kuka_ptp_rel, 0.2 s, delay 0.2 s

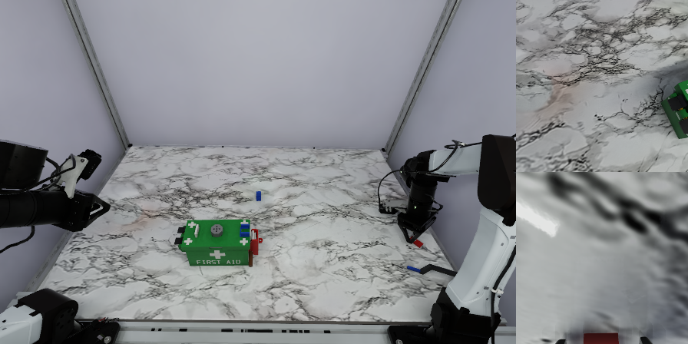R joints -8 110 68 -59 11 -43, 279 -472 16, -20 -15 -97, 59 -80 0, 39. L joints -19 37 54 -62 0 -1, 185 333 236, 67 -23 -71, -31 -95 1, 23. Camera -175 -1 643, 76 0 -65, 1 -100 1

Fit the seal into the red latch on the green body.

R: PTP_REL {A1 0.00, A2 0.10, A3 0.00, A4 0.00, A5 0.09, A6 0.00}
R: GRIP(0.0)
L: GRIP(23.2)
